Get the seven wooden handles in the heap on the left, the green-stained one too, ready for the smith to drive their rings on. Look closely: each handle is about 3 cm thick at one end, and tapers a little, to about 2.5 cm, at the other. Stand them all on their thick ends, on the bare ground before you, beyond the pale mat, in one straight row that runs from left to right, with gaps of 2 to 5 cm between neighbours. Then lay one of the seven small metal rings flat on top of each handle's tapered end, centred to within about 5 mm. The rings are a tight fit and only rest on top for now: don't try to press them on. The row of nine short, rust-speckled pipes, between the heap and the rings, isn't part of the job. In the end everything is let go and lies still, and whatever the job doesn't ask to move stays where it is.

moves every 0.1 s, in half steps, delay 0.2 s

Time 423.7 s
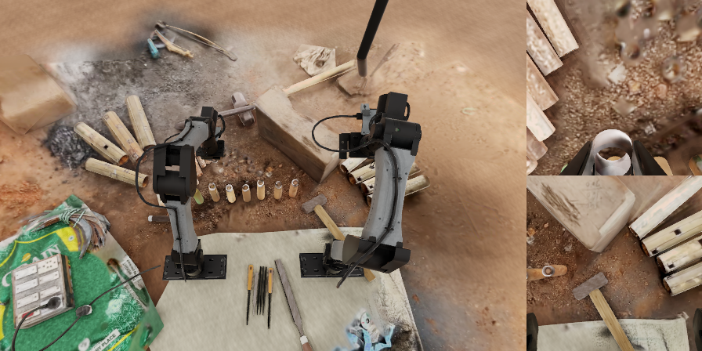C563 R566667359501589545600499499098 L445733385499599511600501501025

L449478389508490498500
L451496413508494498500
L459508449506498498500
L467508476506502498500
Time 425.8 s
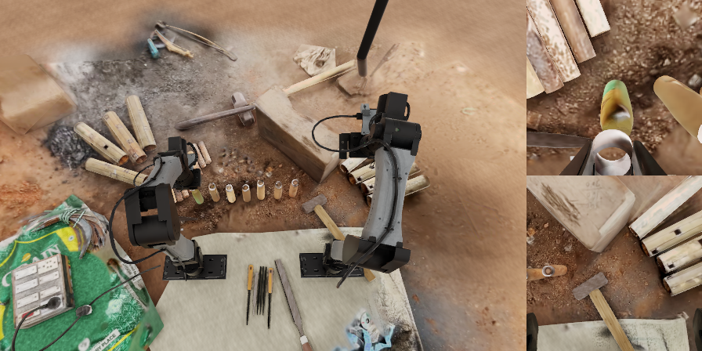C563 R566667359501589545600499499098 L430732360499599515600500508025

L504534492492500498500
L502530492492500498500
L500526494492500498500
L500522494492500498500
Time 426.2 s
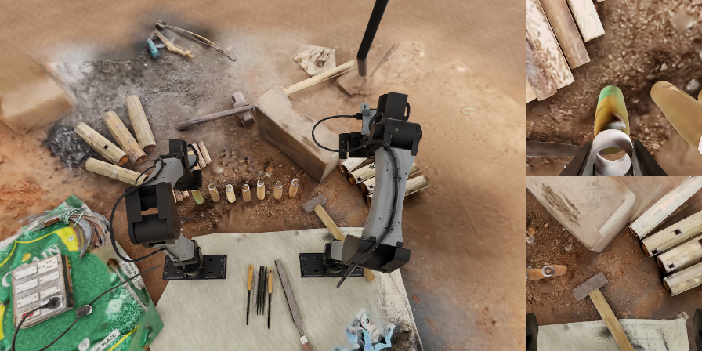C563 R566667359501589545600499499098 L431735360500599516600499508025

L500518494492500500500
L500516494492498500500
L498516494492498500500
L498516494492498500500
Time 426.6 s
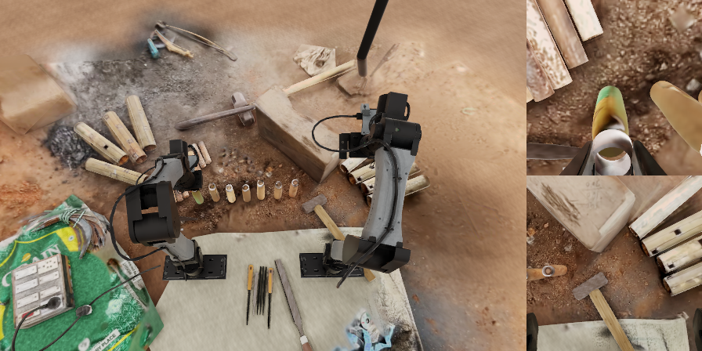C563 R566667359501589545600499499098 L431736360501599516600498507025

L498512496
L498506498
hold
hold
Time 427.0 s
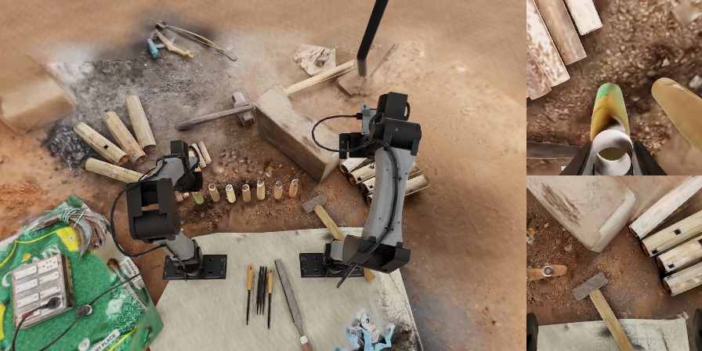C563 R566667359501589545600499499098 L431738359501599513600498507025

hold
hold
L498498502500500500524
L498498502500500500524
L498498502502500500514
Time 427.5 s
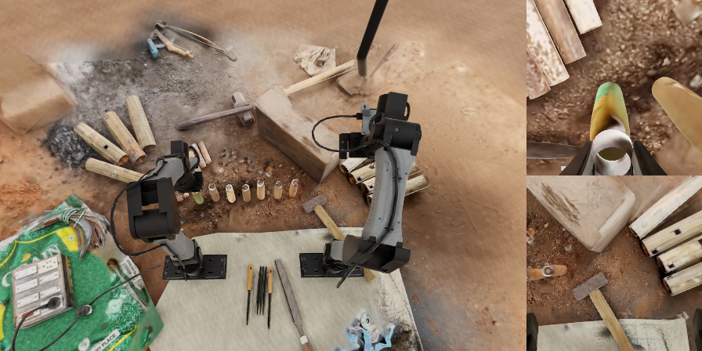C563 R566667359501589545600499499098 L431738359501599512600498508041

L498498502
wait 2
L499478510
L499458520
L518426529
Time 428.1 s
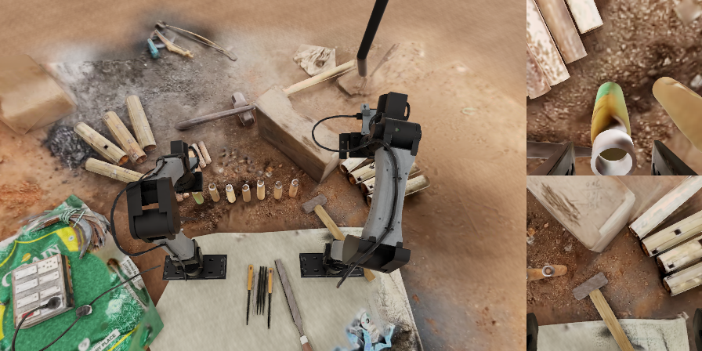C563 R566667359501589545600499499098 L431738359501599512600498508048

L538406532506502502500
L583394525506500502512
L615386521510500505512
L636386506514496505506
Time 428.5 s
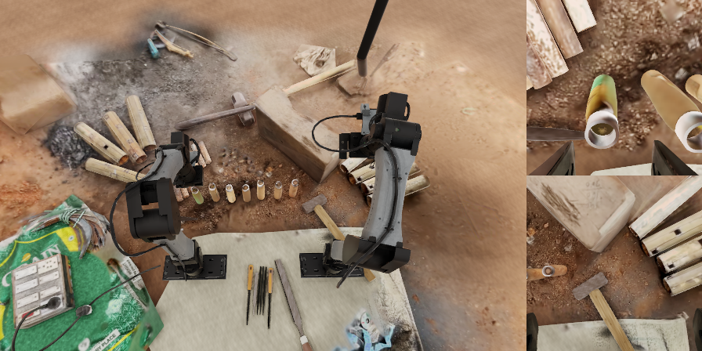C563 R566667359501589545600499499098 L437726361502600507600498506054

L641390490514490505500
L638394470514486503500
L633398460516484503500
L609410456518484501500
